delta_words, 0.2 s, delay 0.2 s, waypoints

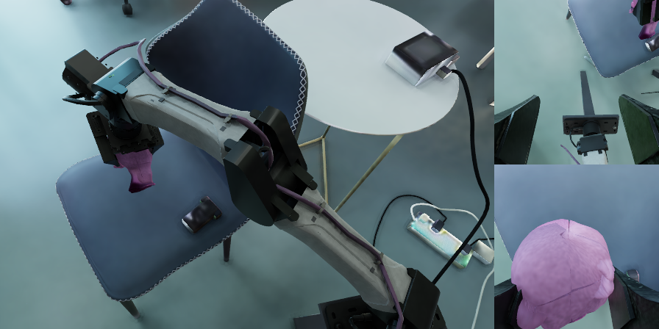R -207 570 335, -27 93 25, 87 13 48, 66. L -378 263 182, -8 89 45, 98 -1 18, 87. Camera 1162, 7 87 49, 100 -8 0

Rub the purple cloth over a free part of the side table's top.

R right 24 up 54 away 26 tipaway 0 close 5 L right 0
